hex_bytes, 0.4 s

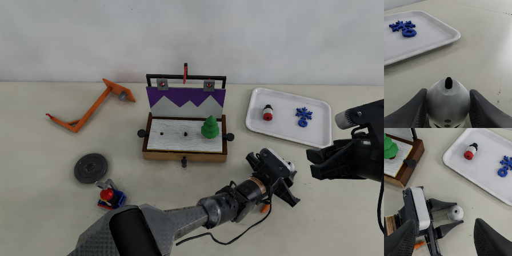R 255 392 227, -20 76 61, 95 -1 31, 55. L 258 598 290, 76 34 55, 58 1 -81, 40. Camera 628, 0 81 58, 100 0 0

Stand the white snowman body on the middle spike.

8008008008008008007207EC7E88058107EB800AE2
